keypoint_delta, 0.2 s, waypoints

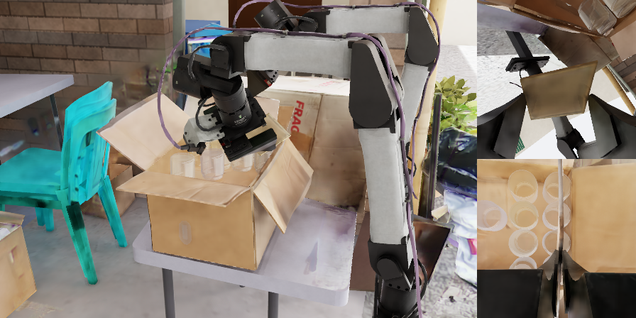R 28 364 1299, -68 66 33, 29 -17 94, 4. L 41 361 984, 17 78 60, -41 -50 76, 76. Camera 693, 0 39 92, 100 1 0

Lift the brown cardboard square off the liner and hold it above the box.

R491510497503508487500513479 L500500500502503495497497504
